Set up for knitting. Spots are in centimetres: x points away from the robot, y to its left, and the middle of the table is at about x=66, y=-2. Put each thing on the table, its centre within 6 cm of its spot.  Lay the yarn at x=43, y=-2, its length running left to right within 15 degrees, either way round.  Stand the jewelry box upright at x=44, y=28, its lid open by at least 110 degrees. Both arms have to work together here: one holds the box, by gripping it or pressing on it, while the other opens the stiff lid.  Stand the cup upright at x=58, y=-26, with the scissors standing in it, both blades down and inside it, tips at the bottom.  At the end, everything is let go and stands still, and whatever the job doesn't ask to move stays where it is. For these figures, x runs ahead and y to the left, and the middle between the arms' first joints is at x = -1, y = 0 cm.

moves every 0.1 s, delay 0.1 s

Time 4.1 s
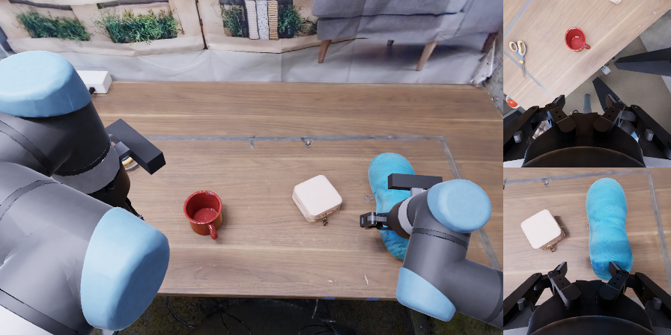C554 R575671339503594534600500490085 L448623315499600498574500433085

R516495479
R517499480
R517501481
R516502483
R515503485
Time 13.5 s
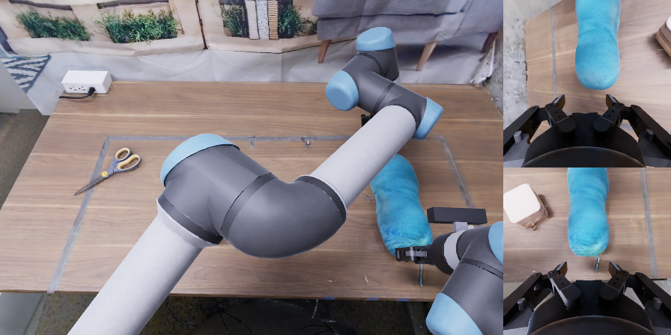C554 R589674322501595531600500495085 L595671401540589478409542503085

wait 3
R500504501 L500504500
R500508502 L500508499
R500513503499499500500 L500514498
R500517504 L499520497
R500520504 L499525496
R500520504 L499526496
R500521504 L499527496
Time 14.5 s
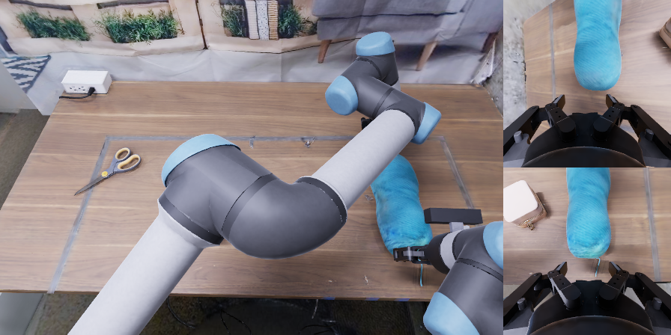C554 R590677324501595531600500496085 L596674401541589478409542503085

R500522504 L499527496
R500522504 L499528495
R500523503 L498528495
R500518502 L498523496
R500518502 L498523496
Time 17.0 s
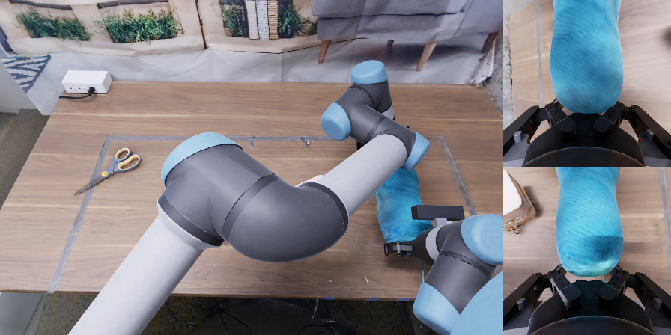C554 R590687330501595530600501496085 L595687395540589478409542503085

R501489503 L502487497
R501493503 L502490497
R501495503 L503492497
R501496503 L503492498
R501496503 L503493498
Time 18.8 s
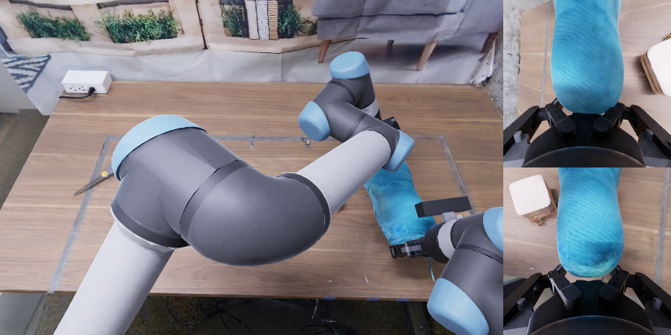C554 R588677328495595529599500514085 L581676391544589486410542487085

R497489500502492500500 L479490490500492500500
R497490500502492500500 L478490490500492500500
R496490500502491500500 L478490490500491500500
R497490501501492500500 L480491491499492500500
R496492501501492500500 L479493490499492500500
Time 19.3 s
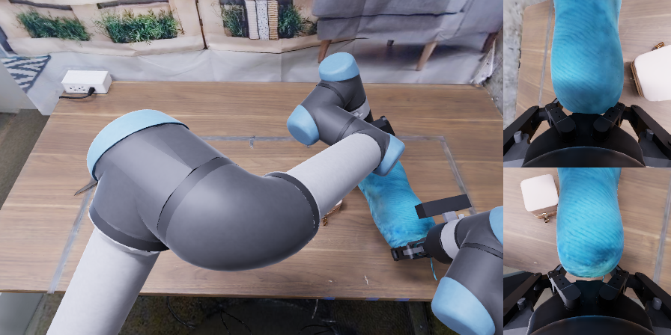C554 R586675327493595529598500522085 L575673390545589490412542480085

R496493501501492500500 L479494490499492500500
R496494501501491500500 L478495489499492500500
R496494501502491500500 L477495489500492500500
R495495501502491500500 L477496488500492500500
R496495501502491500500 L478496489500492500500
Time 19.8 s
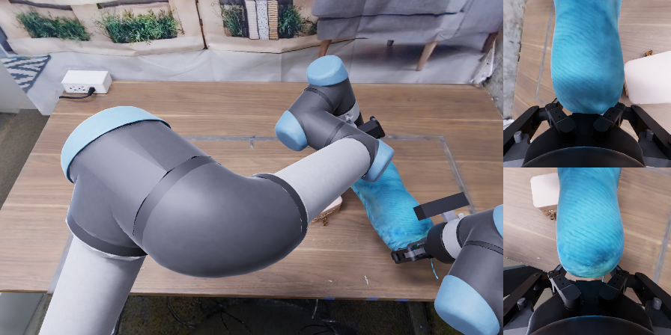C554 R585673326491596528595500530085 L569672388545589493414542472085

R495496501501491500500 L478497488499492500500
R495496501501491501500 L478497488499492500500
R495496501501491501500 L478498488499491500500
R495497501501491501500 L477498487499491500500
R495497501502491500500 L477498487500491499500
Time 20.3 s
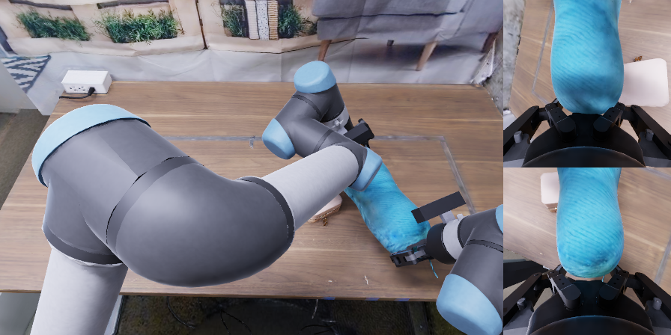C554 R584673326488596527592500539085 L562672385545589497416542465085

R494497502502491500500 L477498487500491499500
R494497502502491500500 L477497487500491499500
R494497502501491500500 L478498487500491500500
R493497502501490501500 L477498487499491500500
R493497502501490501500 L477498487499491500500
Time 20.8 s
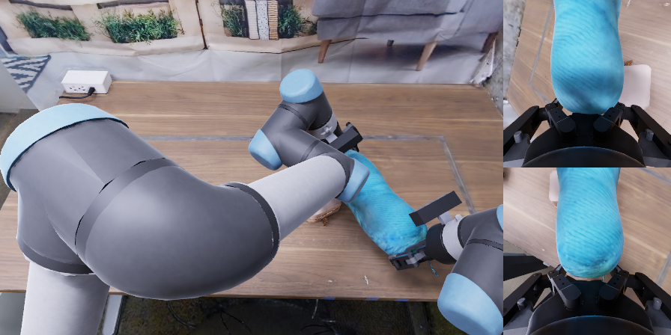C554 R583673325486595526588500547085 L555672383546589502420542457085

R493498502501490501500 L477498487499492500500
R492498502501490501500 L478498487500492500500
R492498502501491501500 L478498487500492500500
R492499502501491500500 L478498486500491500500
R492499503501490500500 L477498486500491499500
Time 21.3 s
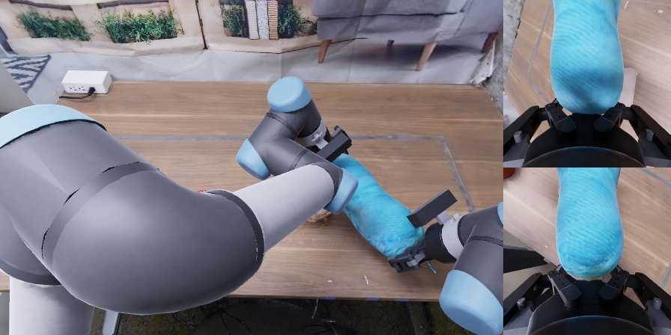C554 R581673325483595525584500554085 L549672380545589505424542451085

R492499503501490500500 L477498486500491499500
R491499503501490501500 L477498486499491499500
R491499503501490501500 L478498486499491500500
R491499503501490501500 L478498486499491500500
R491499503501490501500 L479498486500491500500
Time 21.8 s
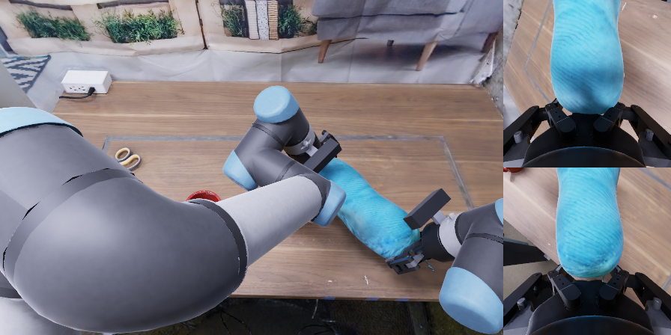C554 R579673325481595523578500562085 L542672376545589510429542443085

R491499503501490501500 L478498485500491500500
R490499503501490501500 L478498485500491500500
R490499503501490501500 L478498485500491499500
R490499503500491501500 L479498486500492499500
R490499503500491501500 L479498485500492499500
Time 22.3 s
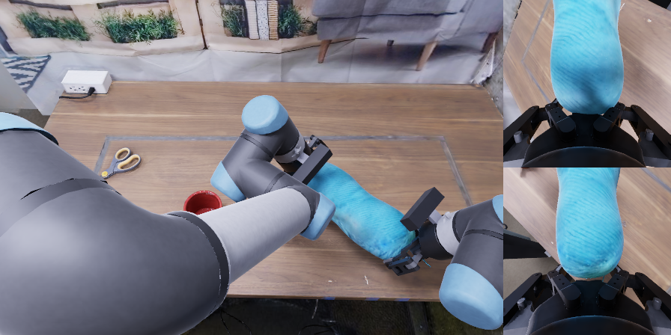C554 R578673326479595522572500570085 L535672373543589514435542437085

R489499503500491501500 L479498485500492499500
R489499503500490501500 L479498485500491500500
R489499503501490501500 L479498485500491500500
R489499503501490501500 L479498484500491500500
R490499503501491501500 L480498485500491500500
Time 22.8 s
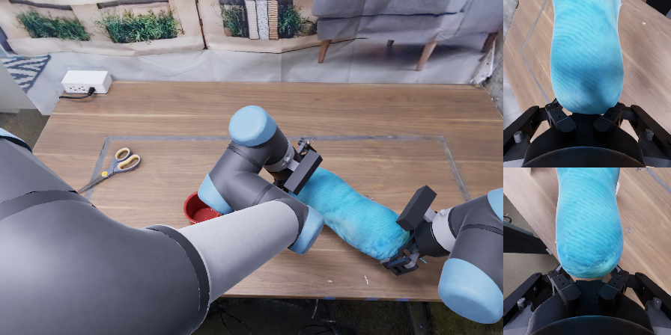C554 R575673326477595519566500575085 L529672370542589518440542432085

R490499503501491501500 L481498485500491499500
R489499504500491501500 L481498484500491499500
R489500504500490500500 L481498484500491499500
R488500504500490500500 L480498484500491500500
R488500504500490500500 L480498483500491500500
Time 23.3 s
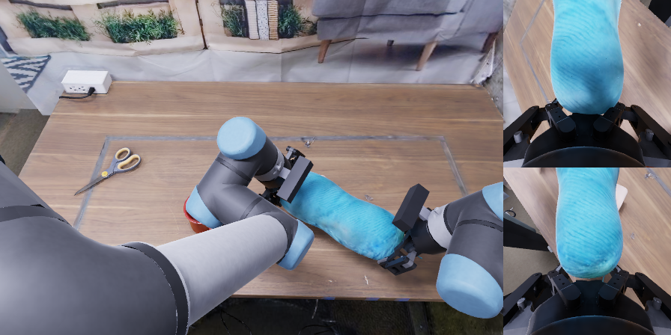C554 R573673327475595518559500581085 L523672366540589522447542426085

R489500503500491501500 L482498484500492500500
R489500503500491501500 L482498484500492499500
R489500503500490501500 L483498484500492499500
R488500503501490501500 L482498483500492499500
R488500504501490501500 L482498483500491500500
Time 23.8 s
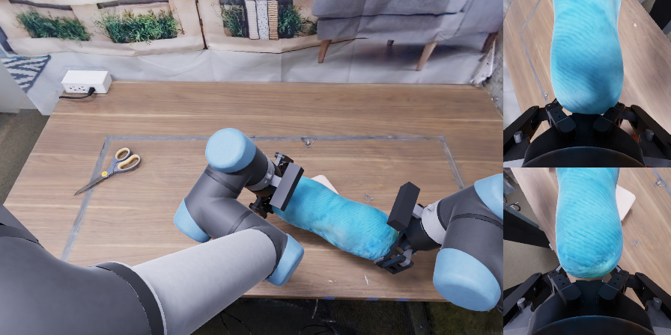C554 R570673328474595515550500586085 L517672362538589526455542421085

R487500504501490501500 L481498483500491500500
R488500503500491501500 L483498484500492500500
R488499504500491501500 L483499484500492500500
R487499504500490501500 L483499484500492499500
R487499504500490501500 L483499483500491499500
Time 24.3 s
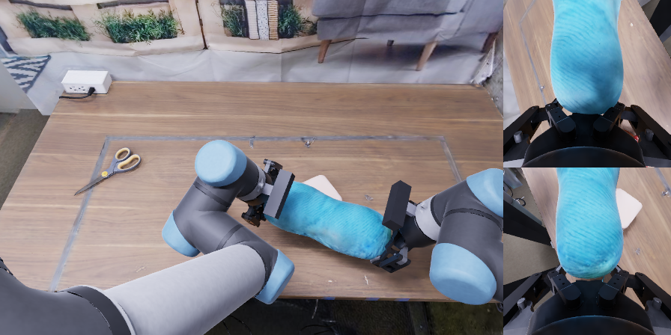C554 R568673329472595513543500590085 L511672358535589529462542418085

R486500504500490500500 L482499482500491499500
R486500504500490500500 L482498482500491499500
R487500503500491500500 L485498484500492500500
R487500503500491501500 L485498484500492500500
R487500503500490501500 L485498483500492500500
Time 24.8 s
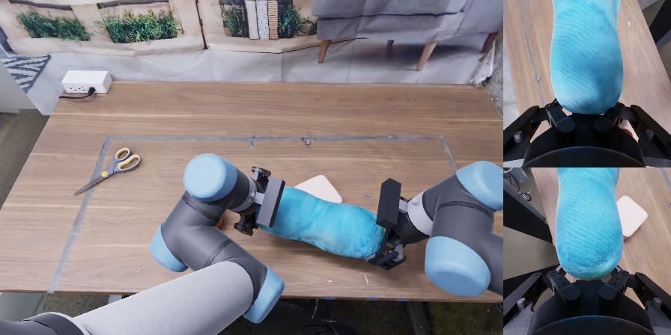C554 R564673330471595510533500594085 L505672353532589532471542414085

R486500503500490501500 L484498482500491499500
R485500504500490501500 L483499482500491499500
R485500504500490501500 L483499482500491499500
R486500503500491501500 L486499484500492499500
R486501503500491501500 L486499484500492500500
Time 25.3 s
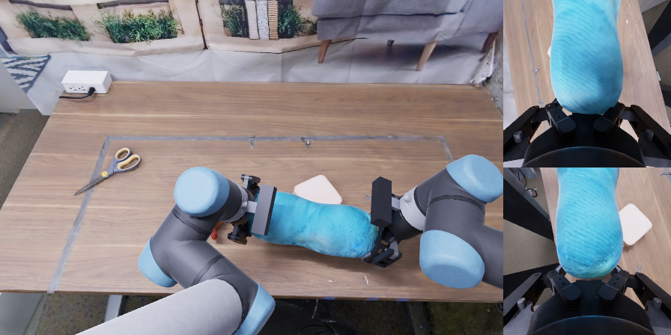C554 R561673331470595507524500597085 L500672349529589535479542412085

R486501504500490500500 L486499484501492500500
R485501504500490500500 L485499483501491500500
R484501504500489500500 L484499482501491499500
R484501504500490501500 L484499482500491499500
R483503504500490501500 L484500482500491499500
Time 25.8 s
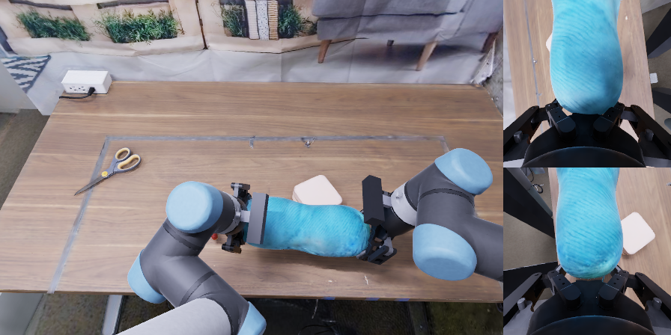C554 R557673333470595504515500599085 L495673344525589538487542410085

R483504504500490501500 L484502482500490499500
R482506504500490501500 L484504482500490500500
R485505503500491501500 L487504485500492500500
R487509502500492501500 L489507486501493500500
R488512502500493501500 L491511488501494499500
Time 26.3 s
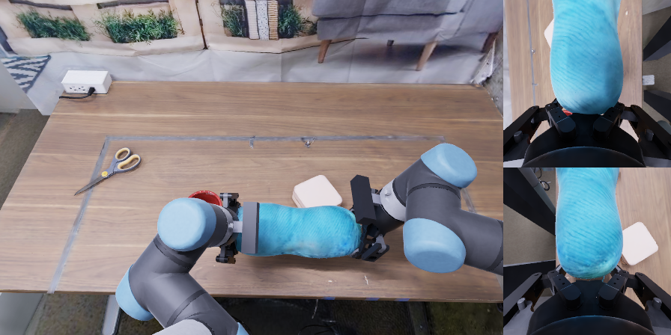C554 R553674334470595502505500600085 L490674339522589540496542409085

R490512501500495500500 L494510491501496499500
R492515501500496500500 L496513493
R494518500 L498516496
R496517499 L499516497
R497520498 L500518498
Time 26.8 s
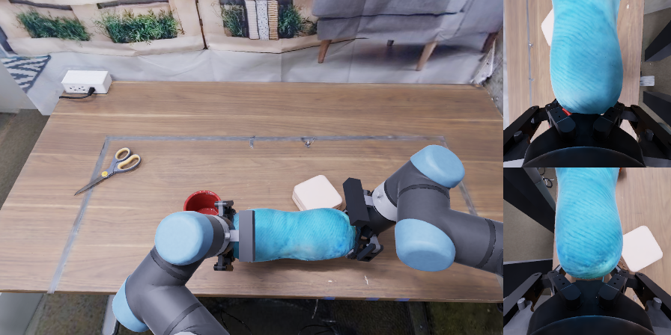C554 R551678335470595501500500600085 L488677337520589541500542409085

R497521498 L500520498
R497519497 L500518498
R497521497 L500519498
R497522497 L500521498
R497518497 L500517498
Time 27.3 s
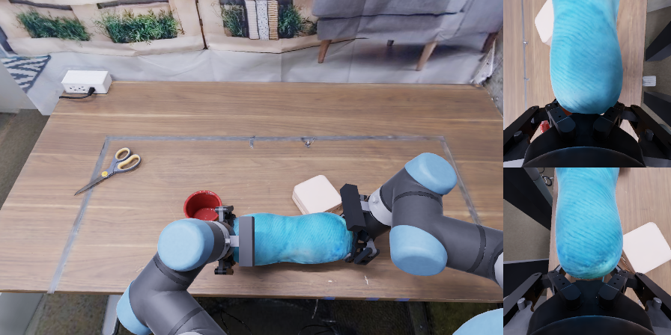C554 R551684335470595500500499600085 L488683337520589542500542409085

R497517498 L500516498
R497515498 L500514498
R497514498 L501512498
R497513497 L501511498
R499509497 L500508498
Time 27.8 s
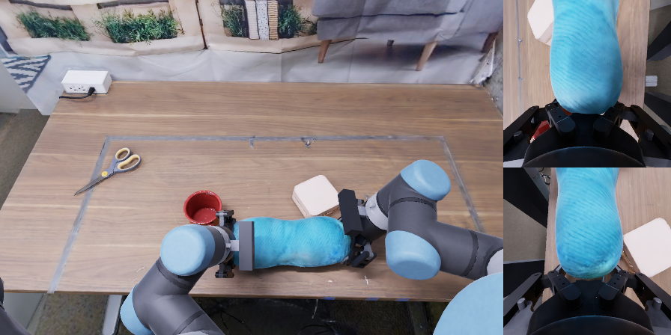C554 R551688335470595500500500600085 L488688337520589542500542409085

R500506497 L498504498
R503502497 L495500498
R507499498 L492498497
R511496498 L488494496
R514494499 L485490495
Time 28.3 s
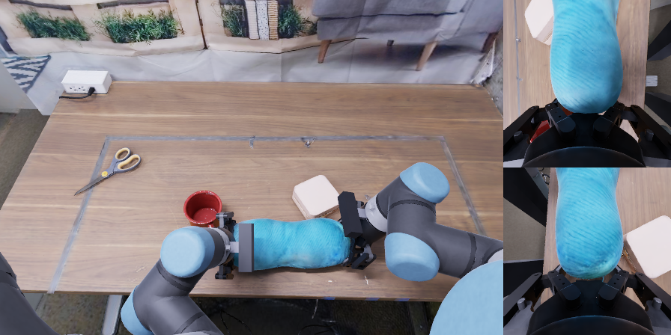C554 R552690335470595500499500600085 L488689337521589542500542409085

R514486499 L484481492
R514479500 L484474489
R512467500 L484463487
R511457501 L484456485
R510444501 L486445486
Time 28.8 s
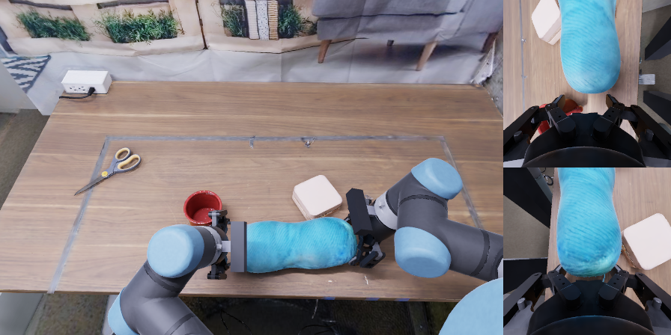C554 R555685334469595500499500600085 L484682335521589542500543409085

R509435501 L487437488
R509431501 L490434492
R508431500 L492433495
R507447500 L494449497
R505464499 L496464499
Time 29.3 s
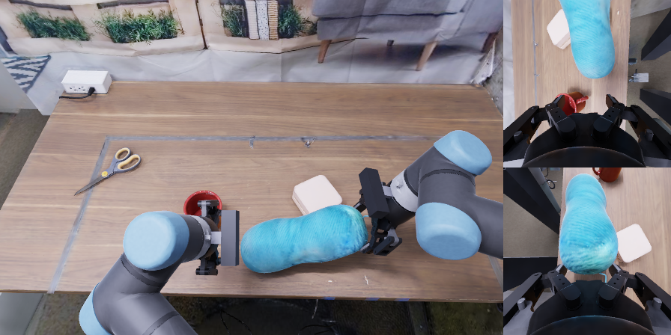C554 R557667335469595499499500600085 L481665331520589541500542409085

R504479500 L497479500
R503489500 L498488501
R502494500 L498493501
R502497500 L499495501
R502498500 L499496501
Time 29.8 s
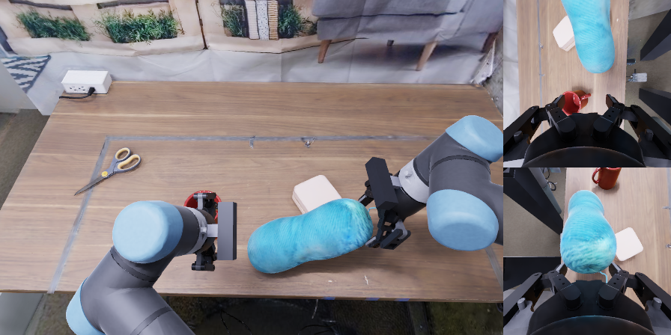C554 R558661334469595500499500600085 L481659331520589541500542409085

R502498500 L499496501
R502498500 L499496501
R502498500 L499497501
R502498500 L499497501
R502498500 L499497501
R502499501 L499497501
R502499501 L499497501
L499497501
L499498501
L500498501
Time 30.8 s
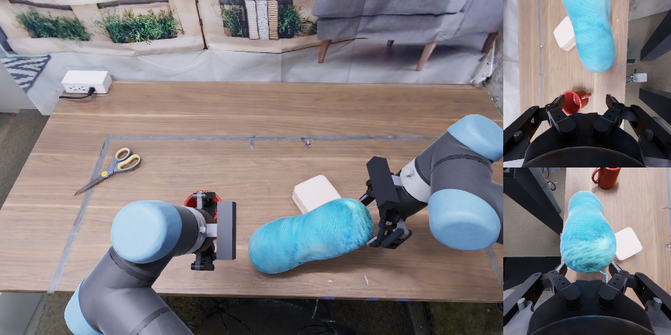C554 R558660335469595500499500600085 L480658331521589541500542409085

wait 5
R501503500
R503505500
R506510500
R508514499
R508515499
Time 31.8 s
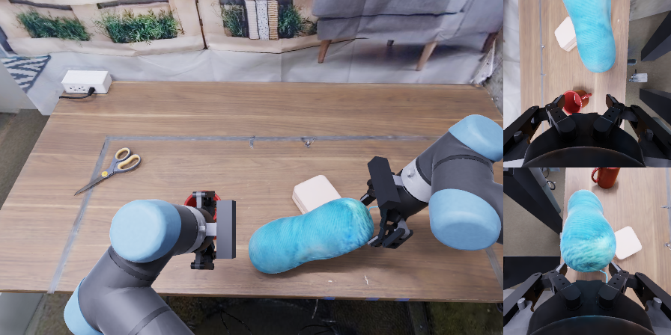C554 R559661335469595500499500600085 L480658331521589542500542409085

R509518499
R510519498
R509519498
R508521498
R505523498
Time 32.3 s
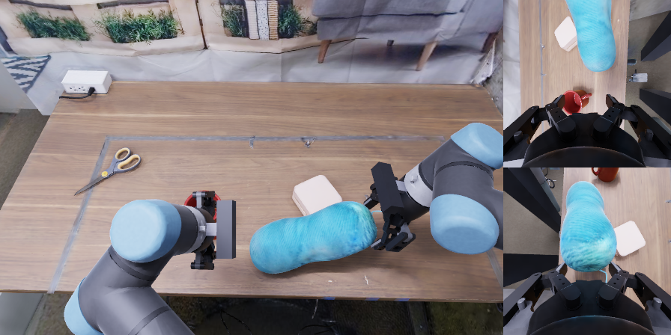C554 R562665335470595500499499600085 L480658331521589542500542409085

R503521498
R500522498
R496523498
R494523498
R491524497
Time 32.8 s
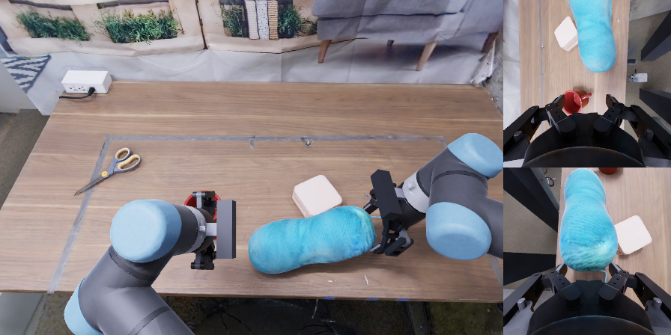C554 R563671335470595500499499600085 L480658331520589541500542409085

R489524497
R487524497
R488520497
R487520497
R487520497
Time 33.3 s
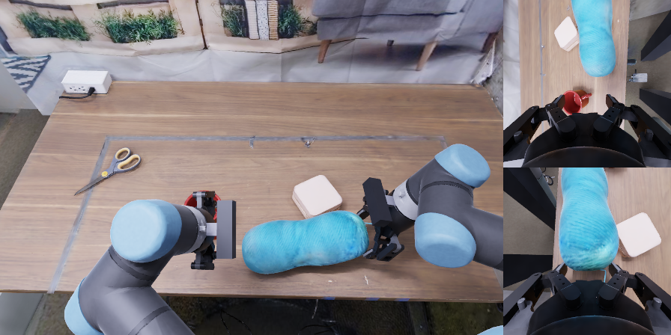C554 R561678335470595500499499600085 L480658331521589541500542409085

R486521497
R487518497
R486519497
R486519497
R486519497
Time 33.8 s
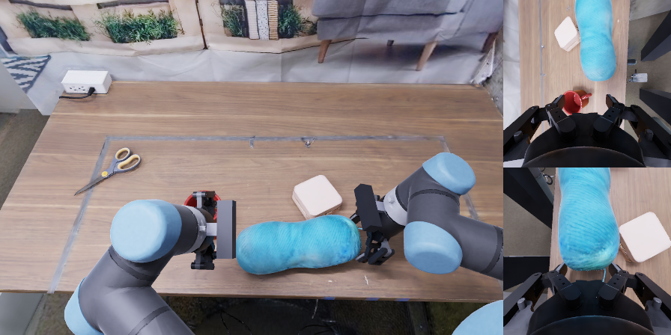C554 R558683335470595500499499600085 L480658331521589542500542409085

R485518497
R484517497
R484515497
R484514497
R487511498
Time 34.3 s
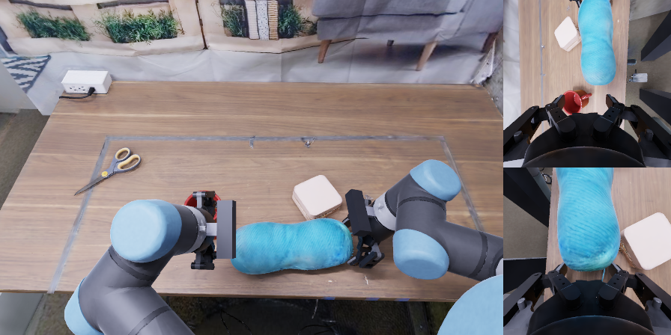C554 R554688335470595500500499600085 L480658331521589542500542409085

R490510498
R493510498
R497511497
R499511497
R499510497
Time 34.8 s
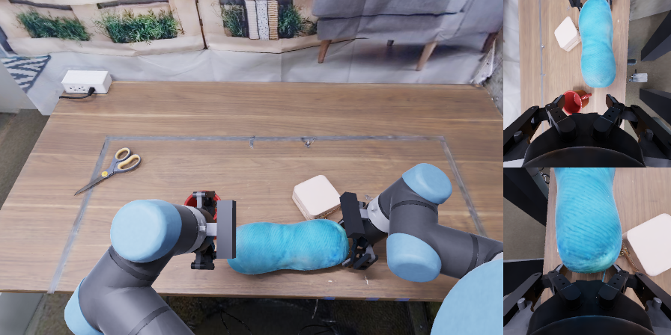C554 R552690335470595500500499600085 L480658331521589542500542409085

R501509497
R502508498
R503507498
R504505498
R505504498
